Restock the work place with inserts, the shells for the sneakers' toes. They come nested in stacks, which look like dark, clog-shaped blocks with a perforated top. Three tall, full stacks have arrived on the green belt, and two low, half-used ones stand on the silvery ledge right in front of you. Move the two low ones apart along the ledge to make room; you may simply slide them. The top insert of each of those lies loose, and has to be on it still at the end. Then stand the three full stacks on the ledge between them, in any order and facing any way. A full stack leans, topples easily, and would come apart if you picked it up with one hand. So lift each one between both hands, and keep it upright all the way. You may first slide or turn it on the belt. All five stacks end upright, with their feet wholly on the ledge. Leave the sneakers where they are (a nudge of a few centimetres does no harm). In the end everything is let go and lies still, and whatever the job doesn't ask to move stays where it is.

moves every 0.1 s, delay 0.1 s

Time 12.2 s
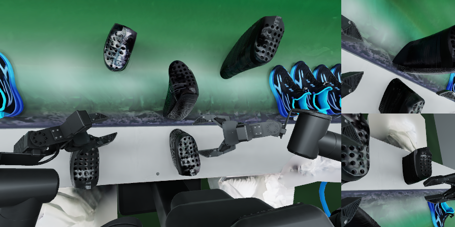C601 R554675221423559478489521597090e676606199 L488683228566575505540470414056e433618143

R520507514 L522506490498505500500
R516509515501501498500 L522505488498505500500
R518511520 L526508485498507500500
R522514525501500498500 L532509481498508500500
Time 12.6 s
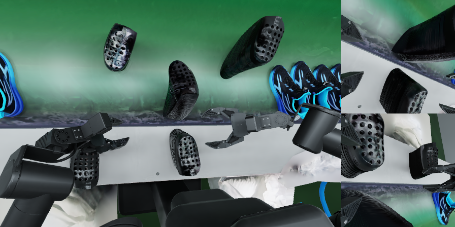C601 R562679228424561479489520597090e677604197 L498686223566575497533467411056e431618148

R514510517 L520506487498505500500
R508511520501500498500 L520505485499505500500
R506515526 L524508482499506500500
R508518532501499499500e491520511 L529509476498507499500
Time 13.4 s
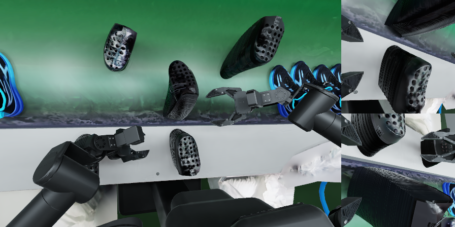C601 R568691246427565478488519597090e672612203 L516692209565574485520464409056e428619155

R498512521 L516504486500504499500
R498510517501500499500 L512504487499503499500
R498510515 L510504489500503500500
R498509513 L509502489e497498507
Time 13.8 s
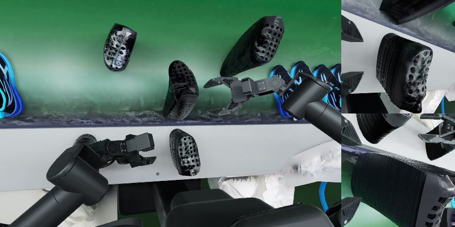C601 R567695254428566479488518598090e668617208 L521694204565574482516463408056e428620157

R499508510500499500500 L508501491500502500500e497498506
R499506508 L506502492
R498505507 L505502495
R499504506 L503501496500501500500
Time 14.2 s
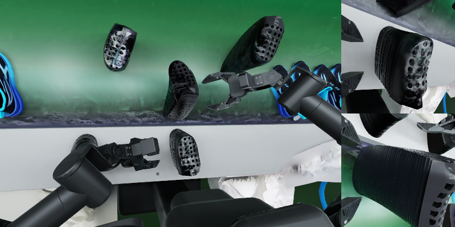C601 R567698258428566479487518598090e666619211 L524694201565574480514463408056e428620159

R499503505500499499500 L503501496
R499503505 L503501497500502500500
R498503505e496507501 L504501496
R500504504e496507500 L503501497
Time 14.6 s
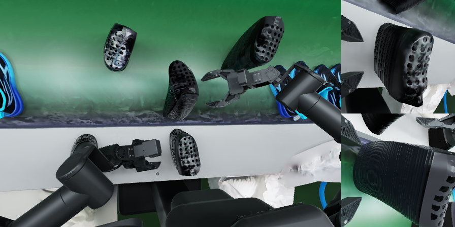C601 R567699260429567478486517597090e665620212 L525695199564574479512463408056e428620159

R499502502 L501500498
hold
hold
hold
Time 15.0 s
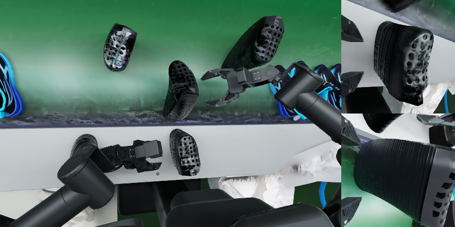C601 R567699260429566478486518597090e664621212 L526695199564574479512463408056e429622160

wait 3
L509510498
L517519496
L525521493
L528520494500501499500
L526514496
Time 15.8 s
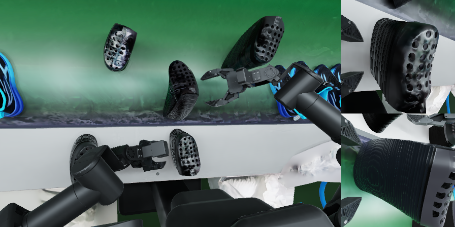C601 R567699260429566478486518597090e664621212 L534703197564574479512464408056e432629162

L522509498
L518505500500501499500
L515502500501502498500
L515500501501503498500
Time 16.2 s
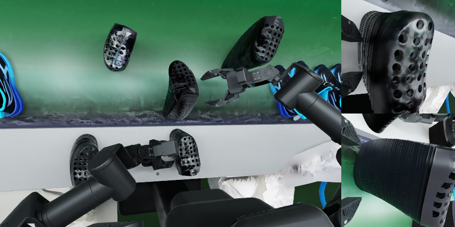C601 R567699260429566478486518597090e664621212 L541706197564574479510465407056e438637164

L518499501501505497500
L525499501501506496500
L531500502502507495500
L536499501502507494500
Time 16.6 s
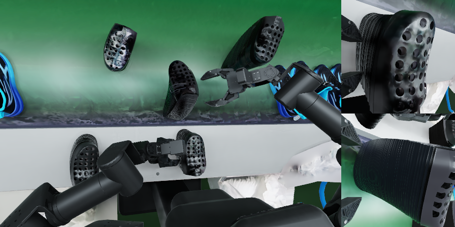C601 R567699260429566478486518597090e664621212 L550706198566571475501466406056e442643169

L538499501502506494500
L531499500502505496500
L531499499501504496500
L535500498501503495500
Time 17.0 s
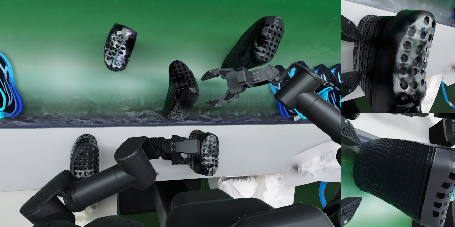C601 R567699260429566478486518597090e664621212 L563706198568568473493469405056e451650174

L535500498501503494500
L535500498501502495500
L536500498501500495500
L535499497501500495500
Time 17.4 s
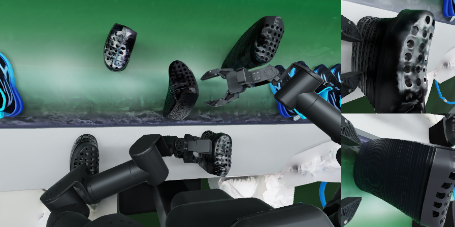C601 R567699260429566478486518597090e664621212 L577706198573563473489472405056e460656176

L534500496501500495500
L537499496501499495500
L535499496500499495500
L535499495500499495500
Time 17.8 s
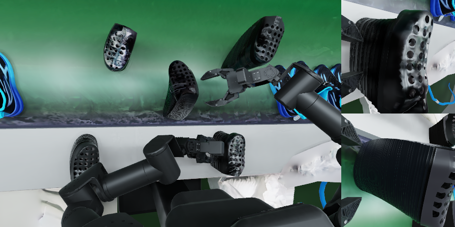C601 R567699260429566478486518597090e664621212 L591706198577559475489474404056e469660175

L536500496500499496500
L534499495500500496500
L534499495500500495500
L536500496501499495500
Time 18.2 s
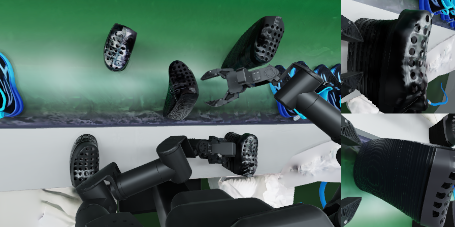C601 R567699260429566478486518597090e664621212 L602706197580555476489475404056e478662175

L534500496500499496500
L535500494500499496500
L537500495500499496500
L534499494499500496500
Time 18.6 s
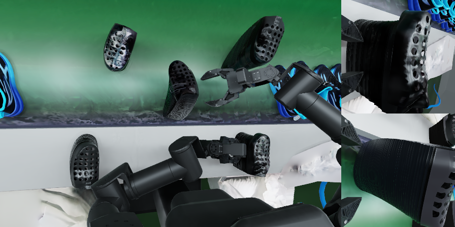C601 R567699260429566478486518597090e664621212 L618706196584550479490477403056e489664174

L533499495500500496500
L536500496500499496500
L526499496e517500511
L521499496500500498500e513500513
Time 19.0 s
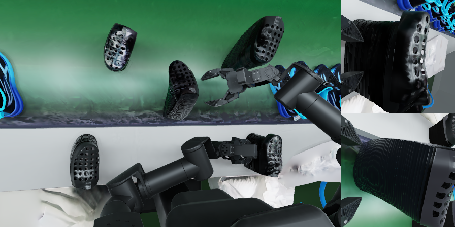C601 R567699260429566478486518597090e664621212 L631706194587545480490476403056e498664175

L523501498501500498500
L523499497
L519499497499500498500
L503494499
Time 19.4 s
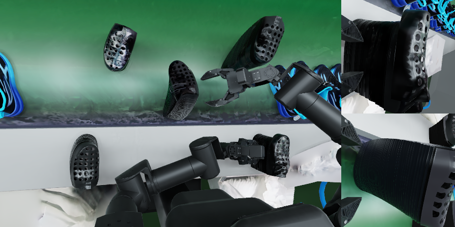C601 R567699260429566478486518597090e664621212 L639706194588543481491476403056e501664178

L488491502
L475481502
L468472503e467501506
L480479502e479500507
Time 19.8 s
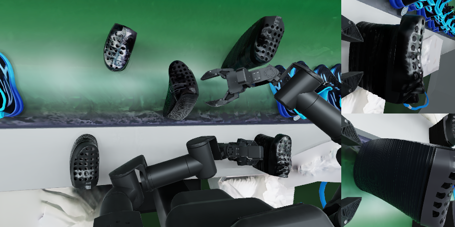C601 R567699260429566478486518597090e664621212 L630699194588543480490476404056e496664181

L494492502
hold
hold
hold
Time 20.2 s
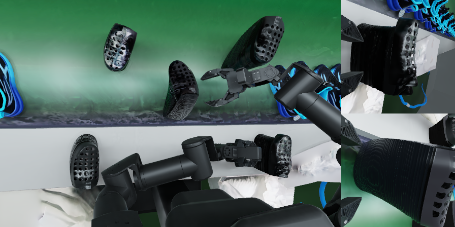C601 R567699260429566478486518597090e664621212 L629697195588542481490477403056e491664183

L490502508502502500540
L480504517505503500540
L472503522508503500540
L470500520509503500526
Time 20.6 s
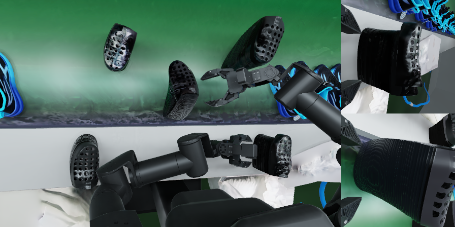C601 R567699260429566478486518597090e664621212 L622698199588544480487482402094e486663186

L468499518508503501514
L480499512505502501506
L480497510506501501500
L472495509508501501500
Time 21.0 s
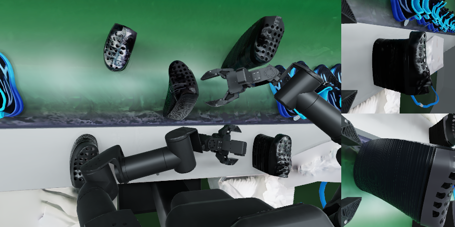C601 R567699260429566478486518597090e664621212 L613699204586547482484490402108e477661189

L465497511510501502500
L479497507506501501500
L479496505506499500500
L471495506509498500500
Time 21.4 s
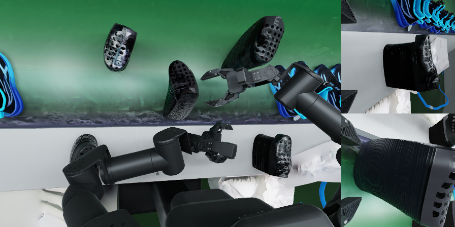C601 R567699260429566478486518597090e664621212 L601697208586550487484502401108e465657189

L464497507509498501500
L479497503505499501500
L479497505506498501500
L471496506509497501500
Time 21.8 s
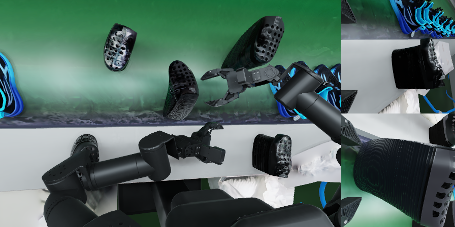C601 R567699260429566478486518597090e664621212 L590696211585552494487511402108e456653187

L464497506509497501500
L479497503505499500500
L478498505506498501500e482486488
L471495507508497501500e476480485
